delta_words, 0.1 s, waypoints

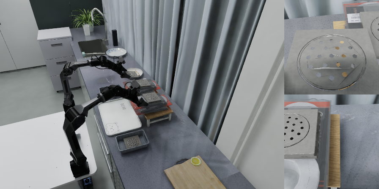R 1 726 945, 73 59 35, 43 -1 -90, 103. L -121 752 1321, 74 62 28, 33 2 -94, 100. Camera 977, 0 59 81, 100 0 0

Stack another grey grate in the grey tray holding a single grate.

R right 15 up 15 away 40 tipaway 1 tipright 2 open 1 L left 30 down 10 away 20 tipright 1 close 14
